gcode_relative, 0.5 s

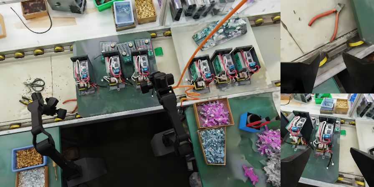R 350 -305 353, 75 -1 -66, 1 -100 2, 86. L 397 322 113, 1 -27 -96, -55 -80 22, 48. Camera -48 -95 1468, 29 -9 -95, -31 -95 0

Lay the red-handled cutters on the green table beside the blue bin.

T1 G91 G1 X0.0 Y0.0 Z0.0 A0.0 B0.0 C0.0 S86.0
T2 G91 G1 X36.0 Y-56.8 Z-51.1 A-4.7 B2.5 C-5.5 S48.0
